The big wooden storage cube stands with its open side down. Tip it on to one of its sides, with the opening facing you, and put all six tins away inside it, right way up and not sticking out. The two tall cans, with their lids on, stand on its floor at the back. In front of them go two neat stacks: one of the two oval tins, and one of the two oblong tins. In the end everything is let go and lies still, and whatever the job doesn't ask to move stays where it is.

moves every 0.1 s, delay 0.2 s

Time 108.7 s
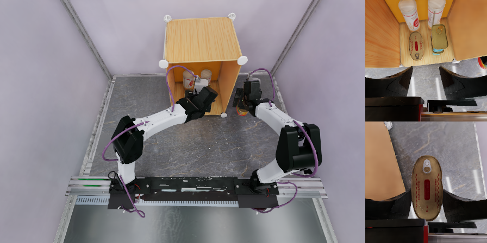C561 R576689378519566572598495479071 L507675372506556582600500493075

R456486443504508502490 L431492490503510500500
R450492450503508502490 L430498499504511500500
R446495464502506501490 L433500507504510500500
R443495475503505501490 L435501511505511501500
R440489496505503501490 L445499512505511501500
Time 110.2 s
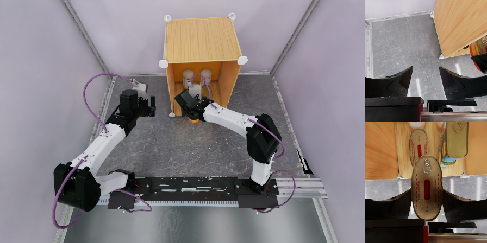C561 R506688375503568573600495501071 L449674370514553584599498484075

R494486528504499503490 L500496503502504500500
R496485518504499503490 L500497503502503500500
R497484511504499504490 L500498502
R500484507504500504490
R500484507504501504490
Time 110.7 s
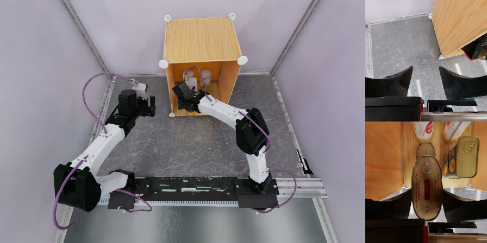C561 R503689384501569573600495504071 L450673370517551584598498481075

R500484507505501504490
R500483507505501504490
R500484507505501503490
R500484506505501503490
R499485504504501503490
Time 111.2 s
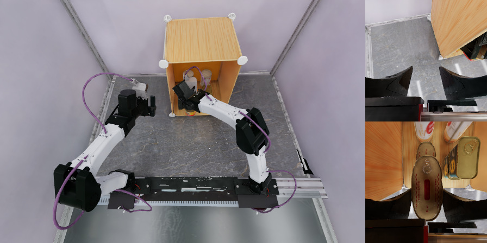C561 R504689384501569573600495504071 L450673370518550585598498480075

R499486503504501503490
R500487502503501502490
R500489501502501502490
R501493501
R501498501
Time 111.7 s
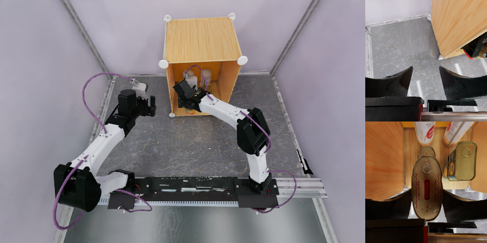C561 R503686385499566575600498503071 L450673370518550585598498480075

hold
hold
hold
hold
R501503499
R501503499
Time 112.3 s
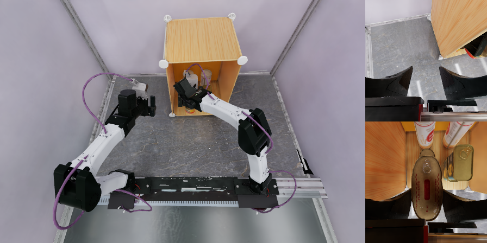C561 R503684386499566575600498503071 L450673370518550585598498480075

R501504499
R501504507
R501505515
R501508526
R500516533499499498490
R500528532497498496490
R498533530495496495490
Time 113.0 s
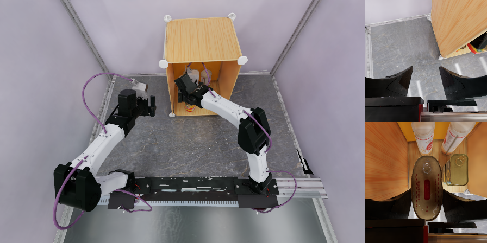C561 R504680394500562578600501499071 L450673370518550585598498480075

R495535523495495496490
R493534516496494498490
R494535507496494498490
R492534503497494499490
R491534501497495499490
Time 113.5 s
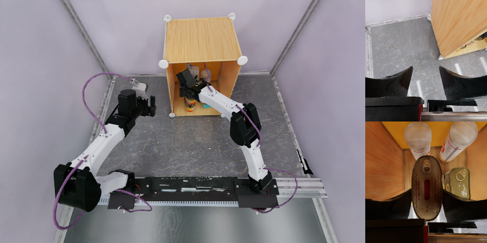C561 R505686402502564577600498499071 L450673370518550585598498480075

R492537499496495499490
R494537497495495498490
R495536496495495498490
R495533495495495498490
R495530496495496498490
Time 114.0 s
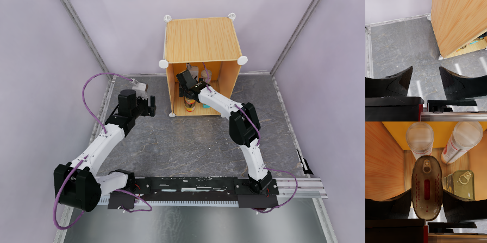C561 R504688404501562578600499499071 L450673370518550585598498480075

R495529496495496498490
R495528496495496498490
R496526495495496498490
R497520495496497498490
R498509497498498499490
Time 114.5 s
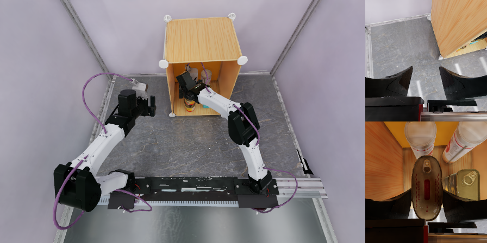C561 R504693403500564577600498501071 L450673370518550585598498480075

R498500499
hold
hold
hold
R500500499500500500514
R500500500500500500513
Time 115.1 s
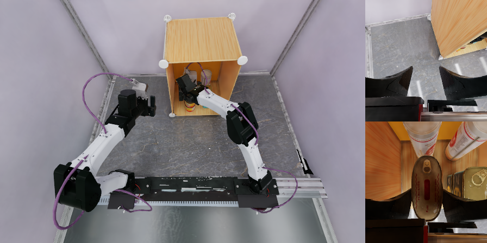C561 R503695403499565576600498503071 L450673370518550585598498480075

R501500500500500500513
R502502498
R503503496
R503503496
R503504496
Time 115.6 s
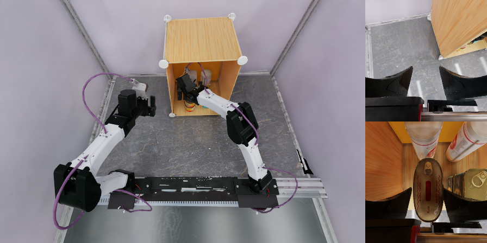C561 R503694404498564577600499503083 L450673370518550584598498480075

R503499491497500498500
R503494485497500499500
R503484478497500499500
R504474471
R501458466499501501500
R500449462
R510451461501502502500
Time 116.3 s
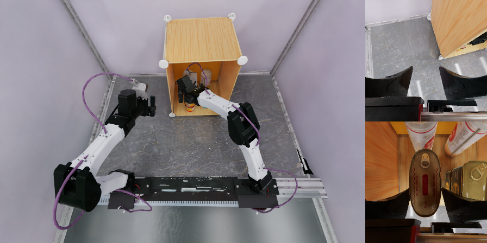C561 R505693397500568573600495505083 L450673370518550584598498480075

R522458460500503501500
R542469456500504500500
R554474456500504500500
R561480456501504500500
R560479462503503502500
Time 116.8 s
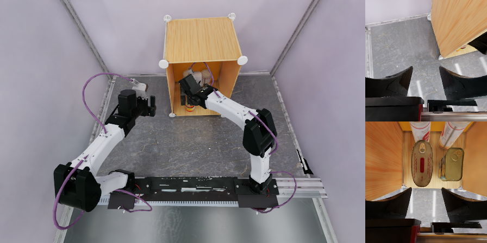C561 R512680380498569572600496507083 L450673370518550584598498480075

R555481470504503502500
R547484475504501502500
R535487480504500502500
R528491483503499502500
R520493489502499502500
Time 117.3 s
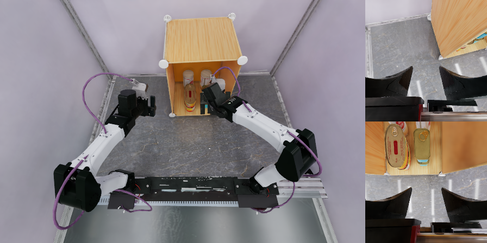C561 R535674365501567574600496502083 L450673370518550584598498480075

R514495493
R507496498
R502498500
R500498501
R499498502
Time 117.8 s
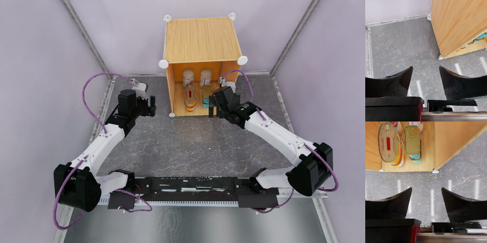C561 R541673362500567575600496503083 L450673370518550584598498480075

R500498502
R500498502
R500498502
R499498501
R499498501
hold
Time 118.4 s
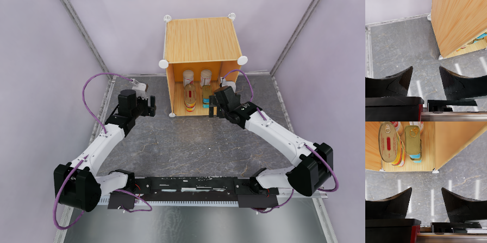C561 R541672362499566575600497503083 L450673370518550584598498480075

hold
hold
hold
hold
hold
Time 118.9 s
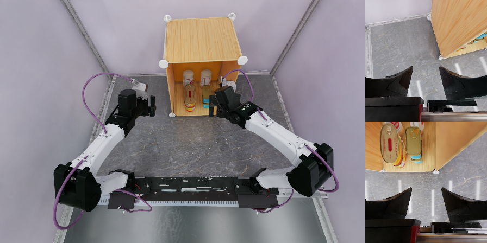C561 R540672362499566575600498503083 L450673370518550584598498480075

hold
hold
hold
hold
hold
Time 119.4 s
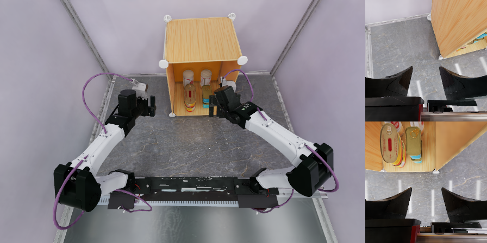C561 R540672362499566575600498503083 L450673370518551584598498480075

hold
hold
hold
hold
hold
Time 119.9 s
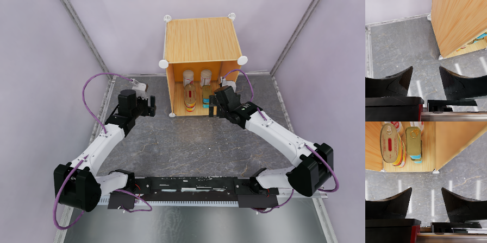C561 R540672362499566575600498503083 L450673370518551584598498480075

done
